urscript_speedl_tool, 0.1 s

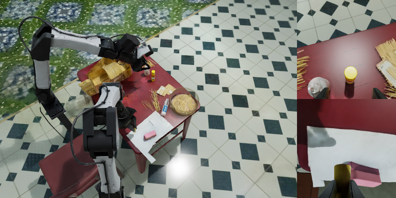R -70 849 377, 42 87 -26, 59 -5 81, 13. L -10 763 691, 67 69 27, 37 0 -93, 38. Camera 909, 0 84 54, 100 0 0

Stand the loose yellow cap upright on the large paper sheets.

speedl(in_tool([0.002, -0.001, 0.006, 0.00, 0.00, 0.00]), a=5) # right
rq_move(255) # right
speedl(in_tool([0.000, 0.000, 0.000, 0.00, 0.00, 0.00]), a=5) # left
rq_move(155) # left
